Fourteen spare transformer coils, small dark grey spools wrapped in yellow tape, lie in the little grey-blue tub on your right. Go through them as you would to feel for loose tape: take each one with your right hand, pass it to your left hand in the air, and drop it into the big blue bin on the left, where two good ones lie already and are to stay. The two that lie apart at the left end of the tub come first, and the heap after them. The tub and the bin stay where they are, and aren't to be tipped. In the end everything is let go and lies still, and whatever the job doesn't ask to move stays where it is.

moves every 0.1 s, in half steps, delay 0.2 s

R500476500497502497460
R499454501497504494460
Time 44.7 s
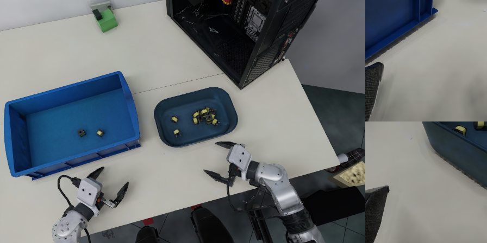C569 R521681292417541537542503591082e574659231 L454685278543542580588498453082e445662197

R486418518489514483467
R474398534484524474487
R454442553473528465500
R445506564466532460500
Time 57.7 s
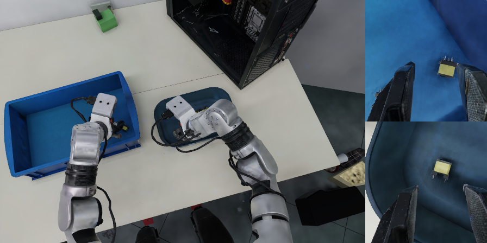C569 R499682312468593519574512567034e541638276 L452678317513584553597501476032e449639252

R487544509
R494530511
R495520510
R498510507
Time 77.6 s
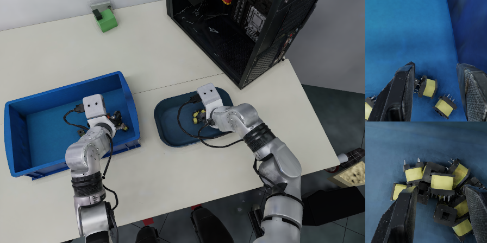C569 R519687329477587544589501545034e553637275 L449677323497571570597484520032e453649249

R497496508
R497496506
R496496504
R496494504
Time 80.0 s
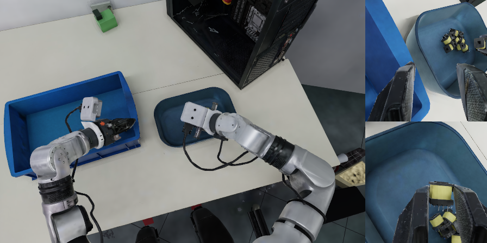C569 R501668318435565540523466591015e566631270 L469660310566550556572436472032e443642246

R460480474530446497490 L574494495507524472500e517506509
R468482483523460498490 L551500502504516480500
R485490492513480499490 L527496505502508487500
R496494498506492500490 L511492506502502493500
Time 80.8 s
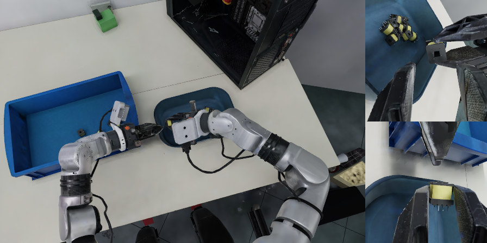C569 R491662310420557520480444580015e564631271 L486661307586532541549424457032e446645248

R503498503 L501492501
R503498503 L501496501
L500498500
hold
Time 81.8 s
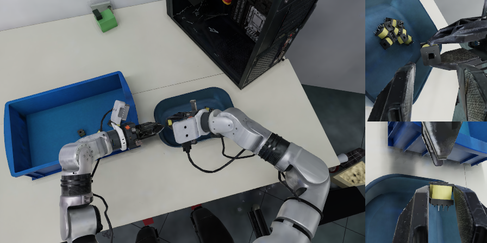C569 R491662310420557520480444580015e564631271 L487660307587529541546423456032e447645248

L528512518
L522508512
L517506509
L508504506
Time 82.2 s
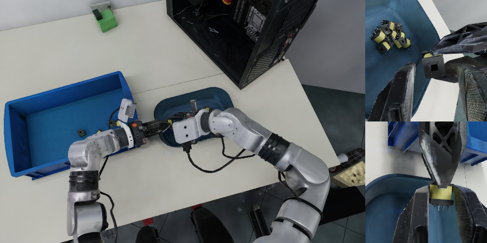C569 R491662310420557520480444580015e564631271 L492662310587528541545422456032e450646250

L504502504
L503502503501502504468
L504500502501502504468
L504500502500502503482
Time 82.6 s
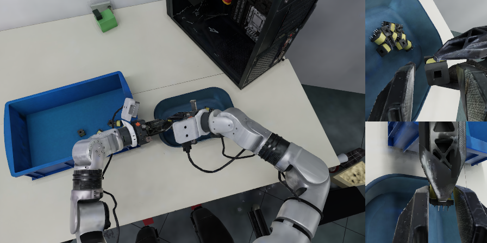C569 R491662310420557520480444580015e564631271 L493662311587528541546422457025e451646250

L503500500501500504487
L503502500500500503487
L503500500501500501487
hold
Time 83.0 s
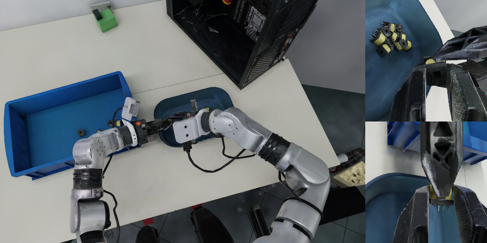C569 R491662311420557521480444580015e564631271 L493662311586529541547423456014e451645251

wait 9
R497500500500498500514
R499500499500498500513
R506496497499500499510 L490494495500500503490
R521492505497506497500 L478490493
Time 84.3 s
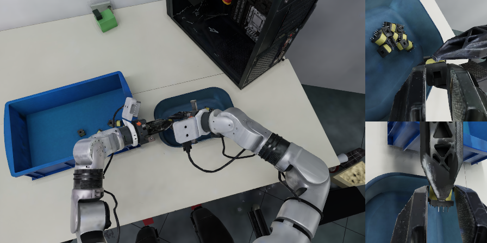C569 R491662311421557520480444580017e564631271 L493662311586529541547423456014e451646250

R545490505489518494500 L450480489499484514490
R565486506482528495500 L426472487499470525490
R584502515468544492500 L402474503501452543490
R591520522458556490500 L390482522502440555490
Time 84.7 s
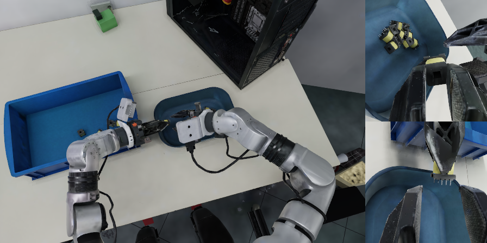C569 R495661310423560522482446582027e566629270 L489661310582535545554426460014e449646249

R593538531451564488508 L369506541502436558490
R595546532450566486508 L359522550500438557490e482486495
R593548537450568486500 L349544557499440555490e478480493
R597550538451568485500 L352554560499444550490
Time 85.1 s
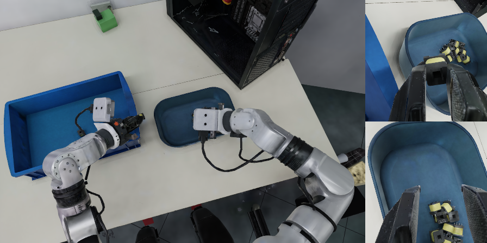C569 R510664314435571528506468594032e571625266 L470660314549555568583448482014e447648246

R586556532454562485500 L382566549500456541490
R578560523457558485500 L399570538500464535490
R555552515468544489500 L435556521502476526490
R538544509476532492500 L463550510499484520490
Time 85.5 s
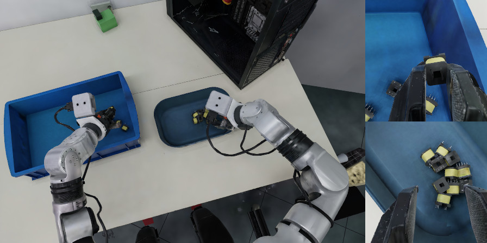C569 R523672320452583529539491591034e568625268 L449669323511563577595472509014e445646246

R525526504487520495500 L479528503500490511520
R515510502494510497500 L484512501500494508520
R511502500 L487504498500496506515
R513502502 L490502498
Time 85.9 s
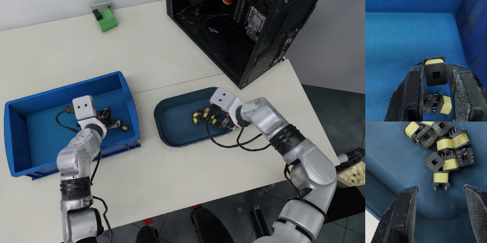C569 R528679321460588525553501585034e565627271 L444677325500563578596479517024e447648246

R511502503 L492498500
R510502502 L492498500
R510500502 L492498500
R506500500 L494498500
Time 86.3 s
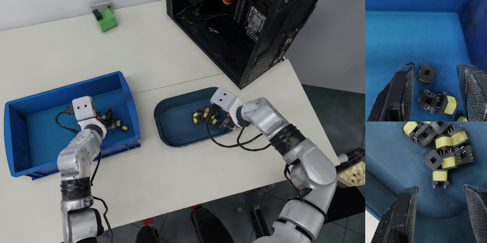C569 R529679321460588525554501584034e565627271 L443677325498563577596480518032e447648246

L496498501
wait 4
R499506501492500488500
R496514501484500477500
R500518503481502471500
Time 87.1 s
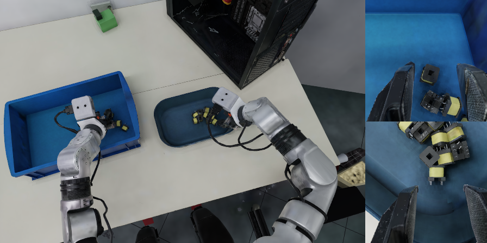C569 R529679322461589525555501583034e564627271 L442677325497563577597481518032e447648246

R511524500480504469500
R510534505488504478500
R507546507495502488500
R502548509
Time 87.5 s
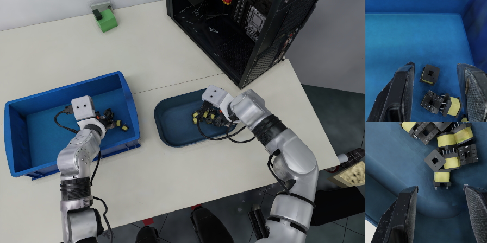C569 R527681322473595515555502584034e555626276 L442677325497563577597481518032e447648246

R500544508
R498532507
R503522506
R501514501
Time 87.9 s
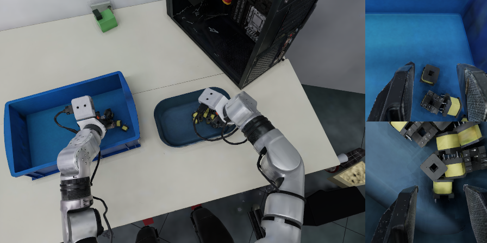C569 R526688323475596514555502583034e551629277 L442677325497563577597481518032e447648246

R503512500
R501510499
R503510497
R503508497
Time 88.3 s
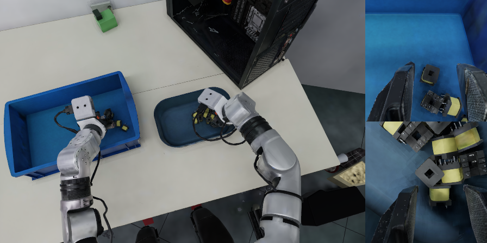C569 R526690324475596515556501583034e549631277 L442677325497563577597481518032e447648246

R502508496
R503506497
R502506496
R501504499500500497466
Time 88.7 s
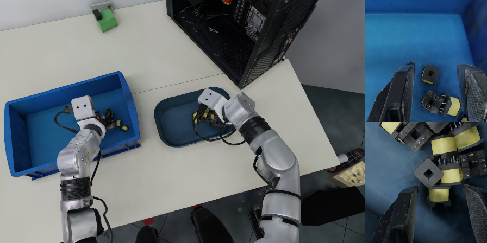C569 R526691324476596515556501583034e549631277 L442677325497563577597481518032e447648246

R500502500499500499466
R501500501500500500480
R500500500500500500487
R500500500500500500487
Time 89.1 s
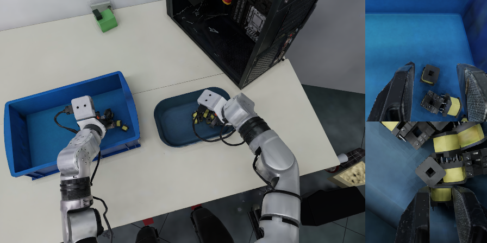C569 R526691324477596514555501583014e549631277 L442677325497563577597481518032e447648246

R503500500500502500487
hold
R497484500504496502490 L505478490499508493500
R493466501507492505490 L509456483499514487500
R469440493519474512490 L545434464500532470500
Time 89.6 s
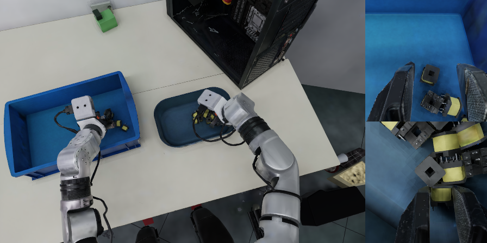C569 R526691324477596514555501583014e548631277 L442677325497563577597481518032e447648246

R440420487530456518490 L587426453499548455500
R405414473546436526490 L617438441500558446500
R384420462552424531490 L629454436498562442500
R375424455557418535490 L636464438500564438500
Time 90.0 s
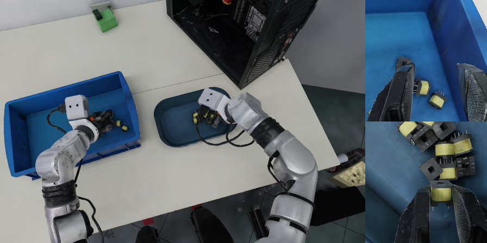C569 R524681323470593523542491590014e557627275 L449666319522562575594466500032e442644244

R369422455559416538490 L634470439498564439500
R384428462557424535490 L625484453497556446500
R394430467554430532490 L616496467495548453500
R422444477541448524490 L588500487497534464500
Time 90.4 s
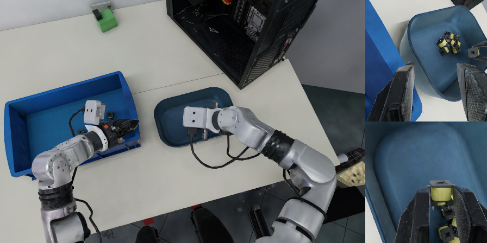C569 R507672316445579528506471595014e564626271 L469660311563548561574440471032e441644243

R439454480530462518490 L557504500498520477500
R466470493516480512490 L528504504500510489500
R483480499510492507490e497512500 L513502502500504494500
R490482501504496504490 L506500500
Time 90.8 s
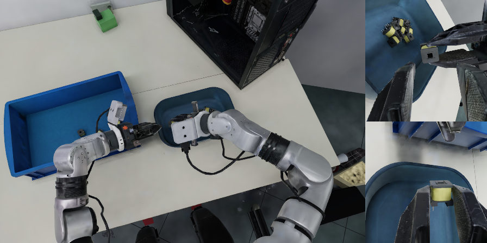C569 R492664310426563523480447582014e564628271 L486659307584533543550425457032e445644247

R492486500 L506498500
R493484501 L506498500
R493484501503500506490 L504498499
R494486500 L504498499
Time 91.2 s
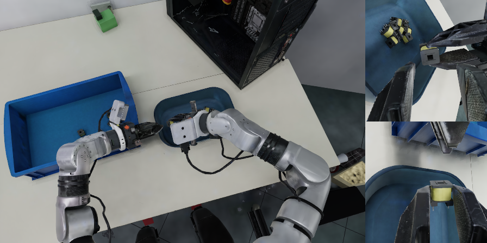C569 R492664311425563522478445581014e563629271 L486660307585532542550425457032e445644247

R496492498
hold
hold
hold
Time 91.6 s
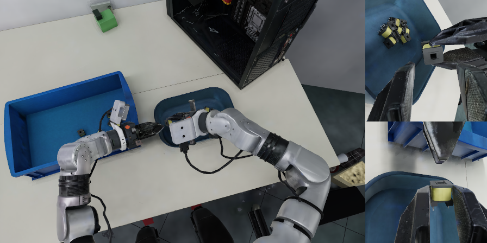C569 R491662310424561522479444580014e563629272 L487660307585532542549424457032e446644247

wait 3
L508506506
L518512514
L525516518
L526514520
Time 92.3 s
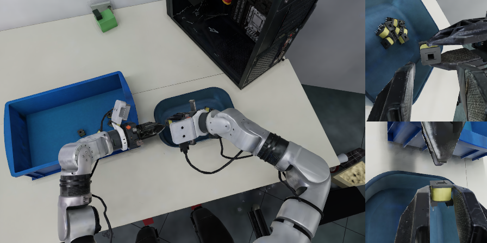C569 R491662311424561523479444580014e564630271 L488660308586530541548424457032e446645248

L519510515
L511508512
L504504507
L503502506
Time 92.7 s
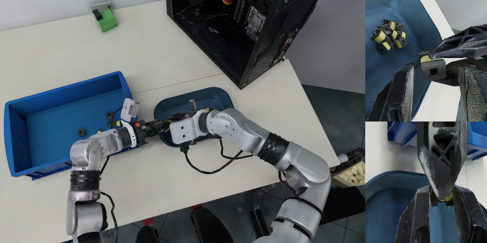C569 R491662311424561523479444580014e564630271 L493662310586530541547423457032e450645250

L501502504500500503467
L500502503500500503467
L501500501500500503482
L501500501501500501485
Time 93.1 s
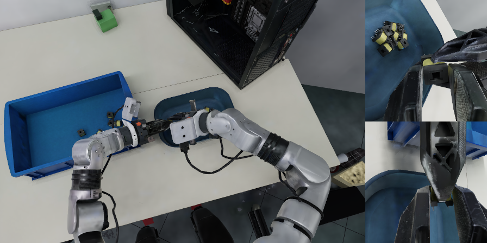C569 R491662311424561523480444580014e564630271 L493662311586530542548423457017e450645250

L501500501501500501485
L501500501501500501485
hold
R499498499500498500515
R499498499500498500515
R507494499497502500512 L490496495
R517492498497506500500 L478492493500498503490
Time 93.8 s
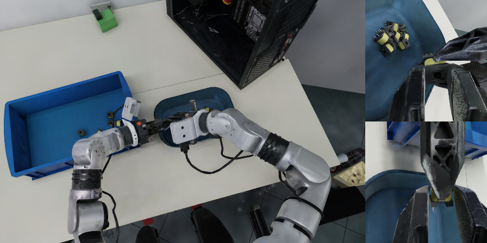C569 R491662311424561523480444580016e564630271 L493662311585531542549424457015e450645250

R540488499489524500500 L445480493498490510490
R554488497479538500500 L418472496495482515490
R564506504467558500500 L385460513494468529490
R565520508460570501500 L364454532494456541490
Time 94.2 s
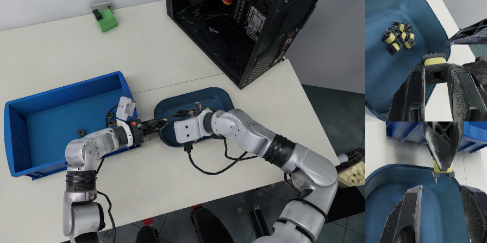C569 R494660311425561525483445581027e566628270 L490661311584534543552426457015e448644249

R564536514456578499508 L356466548492444553490
R566542516455580501508 L356490553487434560490
R567550517453580499500 L375548544487428563490
R566550516453580499500 L395590534489428565490
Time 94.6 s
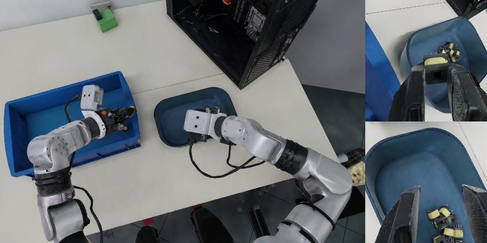C569 R506662313439568542523464591033e570625267 L466653317555556563581445478015e443635249

R566552516455580498500 L440602520495448548490
R564554514453580499500e477534513 L454590512498462537490
R555554509457572501500e474538513 L473568506502478523490
R552552509462566500500 L483550502502488514490
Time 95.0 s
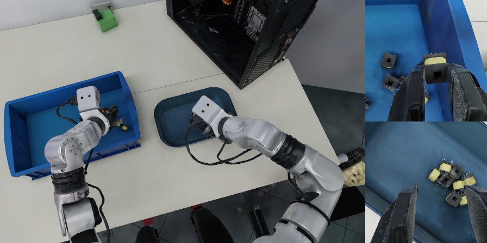C569 R515669317458577548559483579035e568627269 L453666322512571569596473511015e447640250

R535540506473548497500 L489524502502496509519
R523538501479536498500 L492512500500498506519
R511524498489518500500 L496506498499500501514
R506512495494508500500e494514500 L494506497
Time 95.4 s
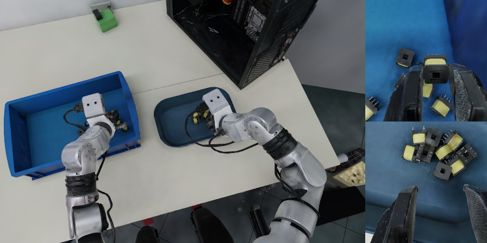C569 R523678320478588542587498550035e563634271 L450676323499571571596482519025e449647249

R504506496e499510499 L494506497
R504502496 L494504497
R504502499 L494504497
R503504497 L496504498
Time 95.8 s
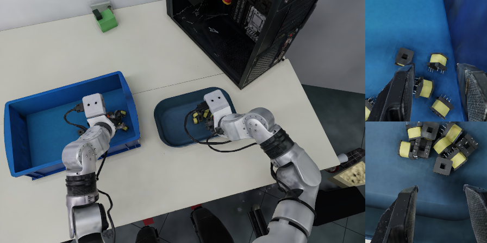C569 R524680319479589540590501545035e562636271 L450676323499571571596482519032e449647249

R503504497 L496504498
R501502499 L496504498
L499500499
hold
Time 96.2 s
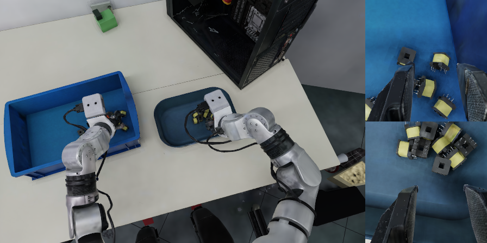C569 R524680319479589540590501544035e562636271 L450677323499571570596482520032e449647249

hold
hold
hold
R504510502489500497500
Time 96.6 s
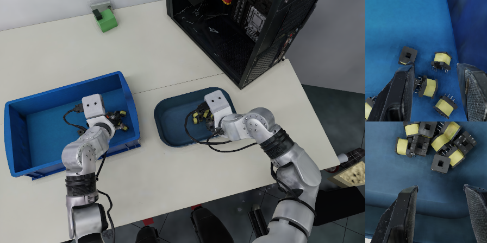C569 R524680319480590540589500545035e561635271 L449677323498571570597483520032e449647248

R510520505478500491500
R508536509481500491500
R509552510488502492500
R507552513496502496500
R501540516
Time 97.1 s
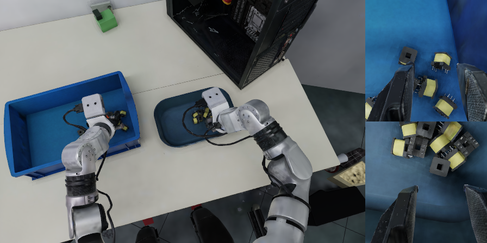C569 R524684321483593532589500545035e557634274 L449677323498571570597483520032e449647248

R498526515
R495516515
R492510515
R495506515
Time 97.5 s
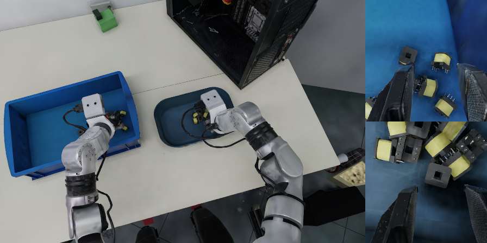C569 R524690322485594531590500544035e553636275 L449677323498571570597483520032e449647248

R498502513
R500502508
R501502504
hold
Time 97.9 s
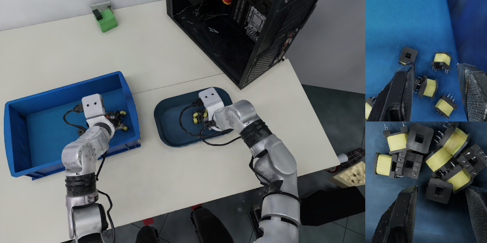C569 R523691325485594531590500544035e550635276 L449677323498571570597483520032e449647248

hold
hold
R499500501500498500465
R499500501500498500465
